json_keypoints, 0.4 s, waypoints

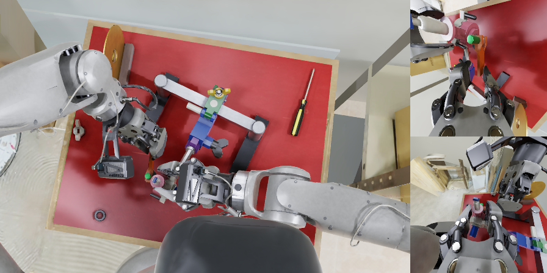R 257 124 220, 2 97 -25, 100 -3 -5, 31. L 324 152 170, -34 -51 -79, -5 85 -53, 24. Camera 179 26 1255, 16 2 -99, 13 -99 0
{"right": {"points": [254.6, 7.5, 249.6, 231.3, 124.5, 221.0, 282.2, 122.9, 218.4]}, "left": {"points": [365.6, 213.2, 264.4, 323.2, 170.8, 158.1, 325.2, 133.1, 181.7]}}

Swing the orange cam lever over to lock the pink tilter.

{"right": {"points": [254.5, 7.5, 249.5, 231.5, 124.6, 221.0, 282.0, 122.9, 218.4]}, "left": {"points": [367.5, 194.5, 264.6, 325.8, 153.9, 157.3, 319.2, 118.1, 182.6]}}
